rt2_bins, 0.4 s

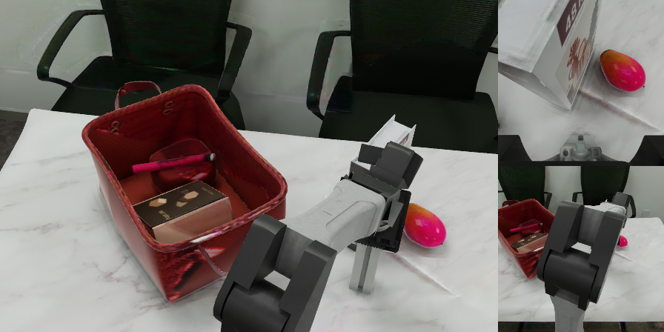R 308 -282 114, 53 -28 -80, -48 -88 -1, 37. Camera -327 43 969, 70 -13 -70, -18 -98 0

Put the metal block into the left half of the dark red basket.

0 127 145 187 119 128 145 255
